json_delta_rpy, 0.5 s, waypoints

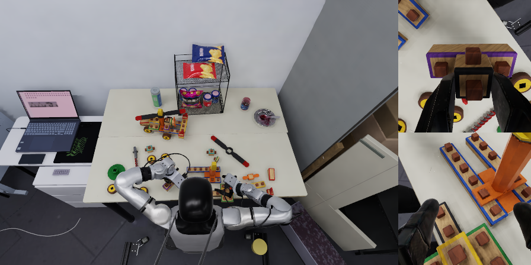R 204 -127 88, 40 72 -57, 87 -49 0, 70. L 212 130 133, -2 0 -100, -75 66 2, 31. Camera -157 8 1169, 53 -2 -85, -1 -100 2

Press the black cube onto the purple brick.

{"right": {"position": {"x": -0.2, "y": 0.2, "z": 0.2}, "grip": 0.84}, "left": {"position": {"x": 15.6, "y": -1.9, "z": 7.9}, "rotation": {"roll": 0.4, "pitch": -1.6, "yaw": -24.3}, "grip": 0.00}}
